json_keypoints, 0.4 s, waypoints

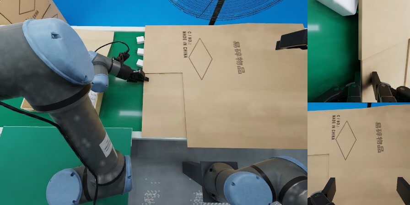R 370 -345 423, 48 -1 -88, -3 -100 -1, 87. L 499 62 -40, -1 -77 -64, 0 -64 77, 19. Camera 109 4 760, 31 1 -95, 2 -100 -1
{"right": {"points": [312.8, -343.6, 528.7, 371.5, -291.0, 423.5, 368.5, -398.4, 422.9]}, "left": {"points": [500.3, 154.1, 36.3, 499.1, 49.2, -25.2, 499.1, 74.3, -55.5]}}

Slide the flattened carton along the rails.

{"left": {"points": [500.5, 134.5, 39.0, 499.5, 35.8, -29.9, 499.5, 48.7, -45.4]}}
